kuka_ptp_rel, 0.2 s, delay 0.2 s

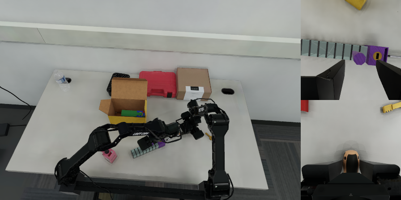R joints 9 144 78 -25 0 -112, 384 -277 26, -1 0 -100, -86 -50 1, 32. L joints -63 138 99 -52 -15 -99, 244 -44 157, 24 11 -96, 58 -81 6, 41. Camera -138 -41 1136, 55 3 -84, 9 -100 2

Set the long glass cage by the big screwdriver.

R: GRIP(0.0)
L: PTP_REL {A1 0.64, A2 -4.21, A3 -7.60, A4 8.06, A5 0.59, A6 8.52}
L: GRIP(41.5)
